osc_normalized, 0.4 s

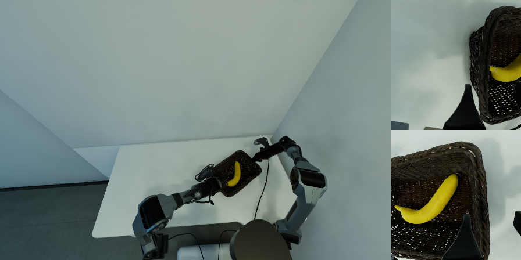R 395 -308 123, 14 44 -89, 50 -81 -32, 56. L 237 -39 133, 33 -21 -92, 50 -79 36, 56. Camera -57 68 962, 65 0 -76, -5 -100 -3

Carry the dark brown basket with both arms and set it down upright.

[-0.005, 0.001, 0.000, 0.000, -0.004, 0.000, -0.13, -0.001, -0.003, 0.001, 0.004, 0.001, -0.002, -0.11]
